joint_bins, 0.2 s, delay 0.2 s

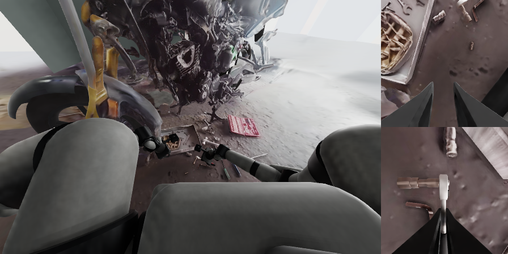R joints -9 26 -47 -90 -6 42 -29, 438 -30 37, 17 39 -91, 90 -43 -1, 7. L joints -19 70 -45 -129 28 54 -18, 395 194 190, 17 -24 -96, -83 -55 -1, 29. Torso joints 16. Base. Camera 67 59 750, 70 0 -71, 0 -100 0

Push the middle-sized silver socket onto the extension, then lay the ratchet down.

128 128 128 127 128 129 128 0 128 128 128 128 128 128 128 84 128 128 128 128
